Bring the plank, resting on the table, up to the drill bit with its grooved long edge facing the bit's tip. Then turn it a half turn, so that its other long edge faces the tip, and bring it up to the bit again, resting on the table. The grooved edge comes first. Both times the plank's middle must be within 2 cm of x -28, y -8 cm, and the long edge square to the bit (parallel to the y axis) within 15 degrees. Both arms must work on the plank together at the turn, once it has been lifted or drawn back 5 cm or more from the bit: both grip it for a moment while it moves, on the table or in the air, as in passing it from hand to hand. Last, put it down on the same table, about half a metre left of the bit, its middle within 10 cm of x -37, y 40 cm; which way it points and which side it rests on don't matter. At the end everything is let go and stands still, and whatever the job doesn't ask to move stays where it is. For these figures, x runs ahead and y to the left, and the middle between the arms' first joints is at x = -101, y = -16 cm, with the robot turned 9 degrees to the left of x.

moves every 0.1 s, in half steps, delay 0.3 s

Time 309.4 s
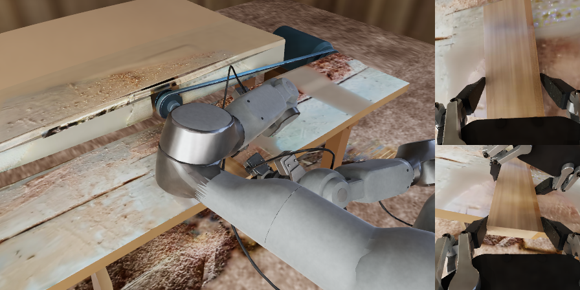C538 R511666429449552568573484567082e631648417 L499668443458588523575520564083e489581348

R515488484500496498505
R521486479498496498500 L502500500500506500490
R522488473496494499500e525530469 L502500500500514500490
R520488477e523518481 L503500496500528500490
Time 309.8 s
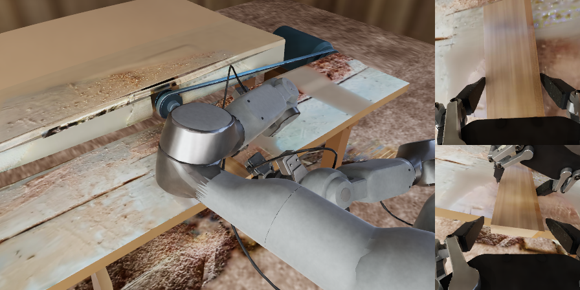C538 R512664427447551568572484568100e631649416 L499668443457588523574519564083e489581348

R518488487500496500500 L503502496500540502490
R512498488e513506492 L505502497498548502490
R509500497 L506504499498552500490
R506504501 L502502500500552500490
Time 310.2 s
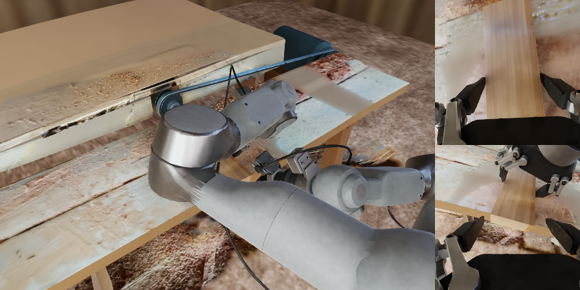C538 R515661423445552565569484571100e635654410 L500668444461587530583519552083e486580344

R506506501 L500502502498552500490e480462459
R506504503 L499504504498552500490e489454468
R504504503 L491500509500552502490
R504504503 L484504510498550502490
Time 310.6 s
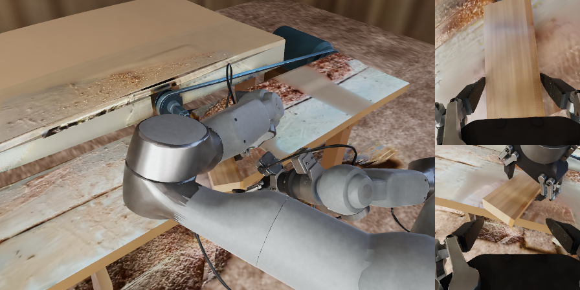C538 R516660421444552565568484572100e636656408 L502668446476587542597519516083e480577335

R504504503 L485504516498548500490e507462497
L482502524498548500490e518454515
L473498530499550504490
L470500540499548504490
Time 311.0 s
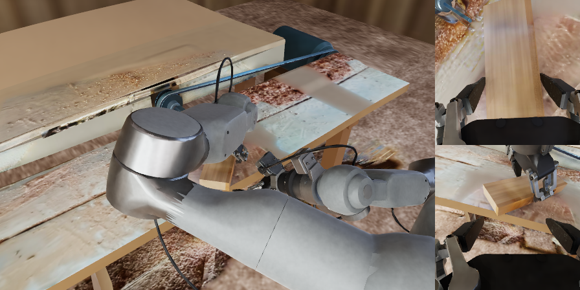C538 R516660421444552565568484571100e636656408 L503668449495587549595519477083e479571331

L467502546500548502490
L461512559500544502490
L452522566500538502490
L452520562500528502490
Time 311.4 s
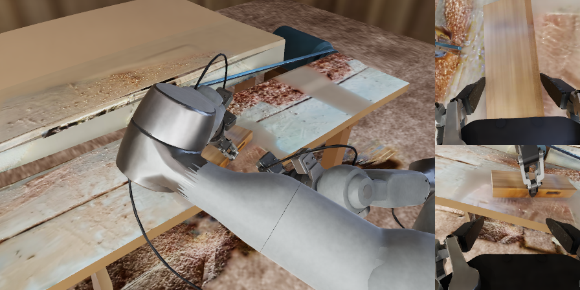C538 R516660421444552565568484571100e636656408 L502667456514587547579519441083e484566337

L453512554500516502490
L464508539500506502490e538566544
L472510526502502502490e526554528
L488506512
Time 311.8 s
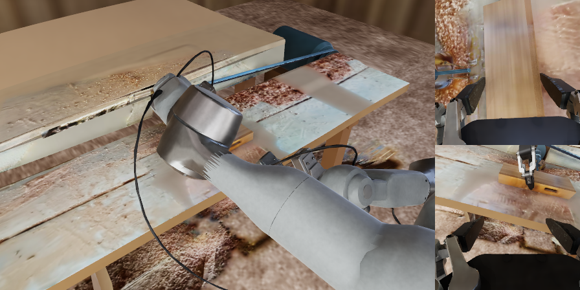C538 R516660421445552565568484571100e636656408 L496670467526587541559519422083e493576351

L494506501
L499508496
L499508496
L499508496
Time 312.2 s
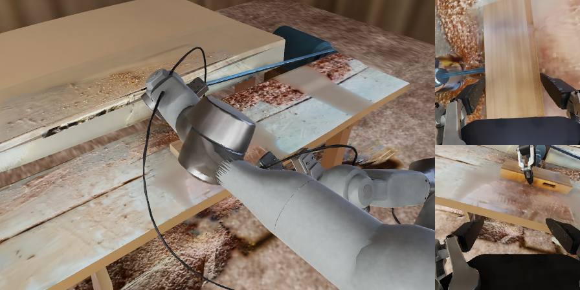C538 R516660421445552565568484571100e636656408 L492670472527587541557520420083e498584357

L499506496
L499506496
L499506496
L498506498
L498506498
L500506498
L501504496
L501504496
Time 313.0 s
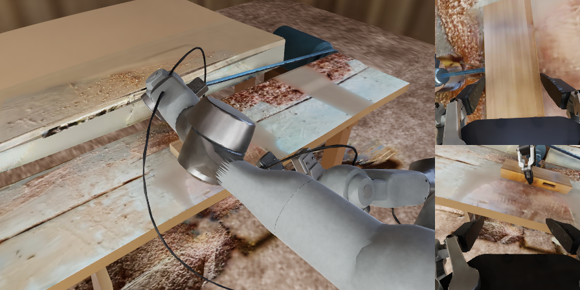C538 R516660421445552565568484571100e636656408 L492670472527587541557520420083e498584357

L500504498
L500504498
L500504498
L500504498
L500504498
L499494492
L500482488
L492468460498496500490
L483456441500492500490
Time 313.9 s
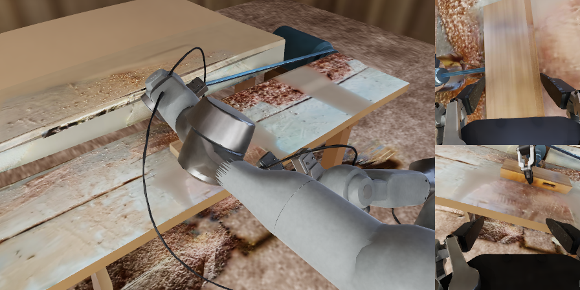C538 R516660421445552565568484571100e636656408 L492670472527587542557520421083e497584356

L456454418502488498490
L439460406504486499490e423460383
L420474401502484498490e431480382
L418474413505482497490
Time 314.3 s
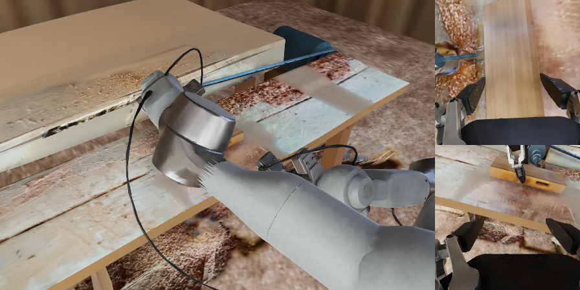C538 R516660421445552565568484571100e636656408 L488667462524588541561519423083e489576346

L408474423504480499490
L401476422502480500490
L390480425504478501490
L387480428504478501490e477510422
